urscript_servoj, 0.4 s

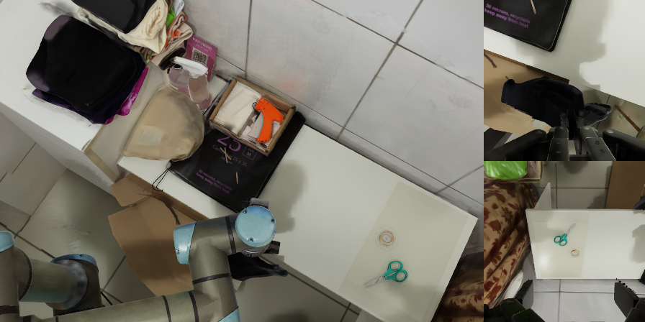R joints 46 -128 111 -96 -71 -40, 371 -326 427, 48 -1 -88, 0 100 -1, 88. L joints 43 -94 109 -106 -90 -247, 402 29 222, 1 0 -100, 34 -94 0, 9. Camera 248 -34 1454, 26 15 -95, 51 -86 0
servoj([0.7983, -2.2280, 1.9318, -1.6678, -1.2402, -0.6977]) # right
rq_move(0) # right
servoj([0.7452, -1.6334, 1.9092, -1.8524, -1.5738, -4.3082]) # left
rq_move(228) # left

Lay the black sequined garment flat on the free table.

servoj([0.8102, -1.2575, 1.5264, -1.8368, -1.5700, -4.2752]) # left
rq_move(255) # left
